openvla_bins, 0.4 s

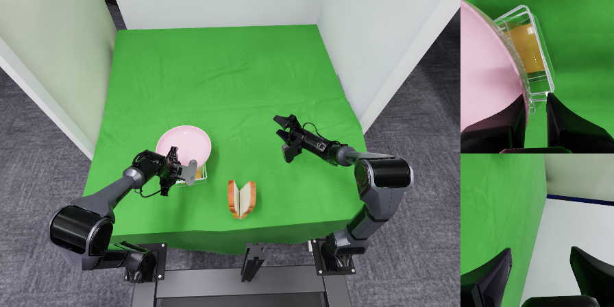R 172 -101 924, -68 -45 58, -26 -59 -77, 64. L -194 72 910, 6 20 98, -18 97 -19, 21. Camera 933, -1 -52 -86

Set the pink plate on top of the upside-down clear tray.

128 128 128 128 128 128 162 126 127 113 128 128 128 56
